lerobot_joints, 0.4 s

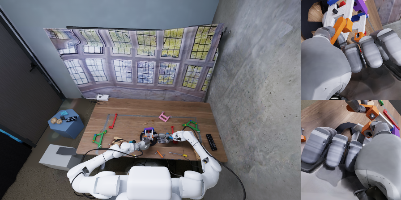R joints -31 -51 -37 -102 102 -58 -14, 451 -28 114, -11 99 0, 0 0 100, 20, tips -51 -154 231, -48 -181 231, -23 -147 130, -4 -151 127, 16 -156 123. L joints 48 64 40 -136 115 -29 0, 423 50 101, 88 5 -47, 7 -100 4, 7, tips -63 158 219, -63 173 220, -30 149 127, -9 149 125, 11 154 120. Camera -87 5 1293, 65 0 -76, 2 -100 1
{"right_j1.pos": -31.1, "right_j2.pos": -51.4, "right_j3.pos": -36.8, "right_j4.pos": -102.1, "right_j5.pos": 101.8, "right_j6.pos": -58.2, "right_j7.pos": -14.2, "right_grip.pos": 21, "right_thumb_x.pos": -50.7, "right_thumb_y.pos": -153.5, "right_thumb_z.pos": 230.8, "right_index_x.pos": -48.4, "right_index_y.pos": -181.1, "right_index_z.pos": 230.8, "right_middle_x.pos": -22.7, "right_middle_y.pos": -147.1, "right_middle_z.pos": 130.1, "right_ring_x.pos": -4.3, "right_ring_y.pos": -151.2, "right_ring_z.pos": 127.4, "right_little_x.pos": 15.7, "right_little_y.pos": -155.9, "right_little_z.pos": 123.4, "left_j1.pos": 47.7, "left_j2.pos": 63.6, "left_j3.pos": 40.0, "left_j4.pos": -135.5, "left_j5.pos": 114.7, "left_j6.pos": -29.1, "left_j7.pos": -0.4, "left_grip.pos": 7, "left_thumb_x.pos": -62.9, "left_thumb_y.pos": 157.6, "left_thumb_z.pos": 219.2, "left_index_x.pos": -63.4, "left_index_y.pos": 173.4, "left_index_z.pos": 219.8, "left_middle_x.pos": -30.1, "left_middle_y.pos": 148.9, "left_middle_z.pos": 127.2, "left_ring_x.pos": -9.2, "left_ring_y.pos": 149.2, "left_ring_z.pos": 124.9, "left_little_x.pos": 10.5, "left_little_y.pos": 154.3, "left_little_z.pos": 120.2}

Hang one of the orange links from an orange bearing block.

{"right_j1.pos": -31.1, "right_j2.pos": -51.3, "right_j3.pos": -36.9, "right_j4.pos": -102.0, "right_j5.pos": 101.7, "right_j6.pos": -58.4, "right_j7.pos": -14.0, "right_grip.pos": 0, "right_thumb_x.pos": -50.5, "right_thumb_y.pos": -153.7, "right_thumb_z.pos": 230.7, "right_index_x.pos": -48.2, "right_index_y.pos": -180.4, "right_index_z.pos": 230.5, "right_middle_x.pos": -22.7, "right_middle_y.pos": -147.1, "right_middle_z.pos": 130.1, "right_ring_x.pos": -4.2, "right_ring_y.pos": -151.2, "right_ring_z.pos": 127.5, "right_little_x.pos": 15.7, "right_little_y.pos": -155.9, "right_little_z.pos": 123.4, "left_j1.pos": 49.2, "left_j2.pos": 64.0, "left_j3.pos": 40.5, "left_j4.pos": -136.2, "left_j5.pos": 117.3, "left_j6.pos": -27.1, "left_j7.pos": -0.9, "left_grip.pos": 35, "left_thumb_x.pos": -69.1, "left_thumb_y.pos": 145.8, "left_thumb_z.pos": 223.3, "left_index_x.pos": -67.7, "left_index_y.pos": 184.6, "left_index_z.pos": 223.1, "left_middle_x.pos": -30.1, "left_middle_y.pos": 148.9, "left_middle_z.pos": 127.2, "left_ring_x.pos": -9.2, "left_ring_y.pos": 149.2, "left_ring_z.pos": 124.9, "left_little_x.pos": 10.5, "left_little_y.pos": 154.3, "left_little_z.pos": 120.2}
